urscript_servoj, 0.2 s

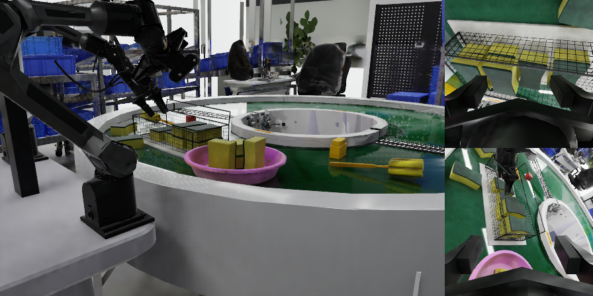R joints -5 48 -40 59 54 60, 218 -160 279, 61 66 -44, 71 -21 67, 85. L joints -28 96 -62 -1 30 -26, 366 110 126, 48 -25 -84, 8 97 -24, 84. Camera -315 -960 327, 65 72 -25, 74 -67 0
servoj([-0.0852, 0.8390, -0.6993, 1.0341, 0.9478, 1.0506]) # right
rq_move(2) # right
servoj([-0.4893, 1.6678, -1.0877, -0.0108, 0.5159, -0.4575]) # left
rq_move(5) # left

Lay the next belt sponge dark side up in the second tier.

servoj([-0.4676, 1.5476, -0.8479, 0.1006, 0.5627, -0.3969]) # left
rq_move(3) # left
